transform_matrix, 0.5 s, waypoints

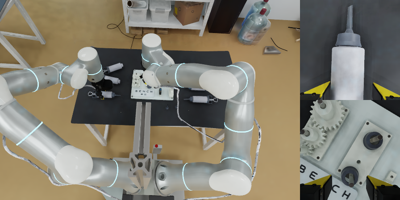R 600 27 74, 1 1 -100, 50 -86 0, 47. L 503 340 32, -2 -1 -100, -100 0 2, 58. Camera -95 20 1034, 49 0 -87, 4 -100 3
right matrix: 0.864 0.503 0.015 0.600 0.503 -0.864 0.013 0.027 0.019 -0.004 -1.000 0.074; gripper: 0.047
left matrix: 0.002 -1.000 -0.022 0.503 -1.000 -0.002 -0.007 0.340 0.007 0.022 -1.000 0.032; gripper: 0.058

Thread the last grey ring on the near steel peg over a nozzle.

right matrix: 0.862 0.507 -0.005 0.596 0.507 -0.862 0.000 0.025 -0.004 -0.003 -1.000 0.036; gripper: 0.048
left matrix: 0.010 -1.000 0.002 0.533 -1.000 -0.010 -0.015 0.331 0.015 -0.002 -1.000 0.092
